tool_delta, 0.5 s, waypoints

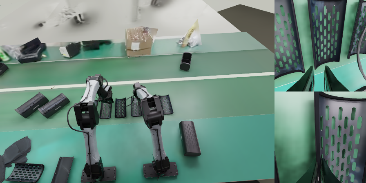R 58 874 588, 35 91 22, 93 -37 6, 7. L -219 785 553, 35 94 0, 93 -35 4, 18. Camera 896, -2 77 64, 100 3 0

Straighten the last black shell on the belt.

R505509461500500500493 L500499503500499500501
